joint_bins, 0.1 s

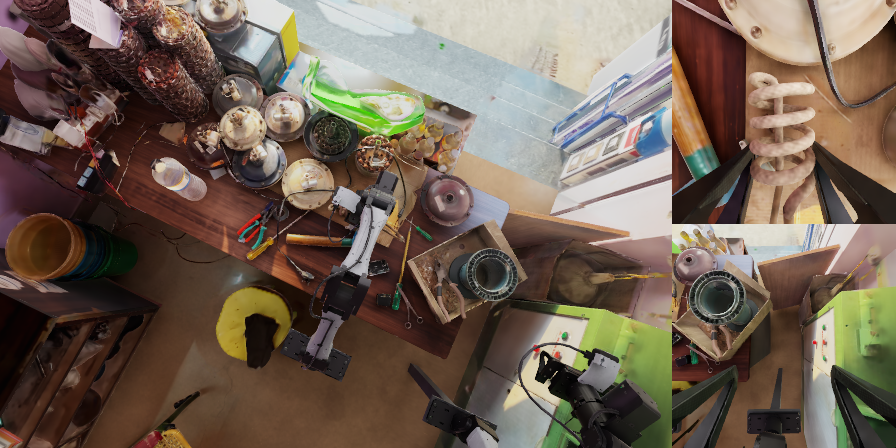R joints -12 76 98 -83 -6 -11, 275 -283 303, 48 0 -88, 0 -100 0, 98. L joints 2 135 116 -71 -22 -89, 454 319 47, -2 37 -93, 100 2 -1, 57. Camera 234 277 1196, 14 6 -99, 41 -91 0

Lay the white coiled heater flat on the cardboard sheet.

128 128 128 128 128 128 255 128 128 125 132 129 128 43
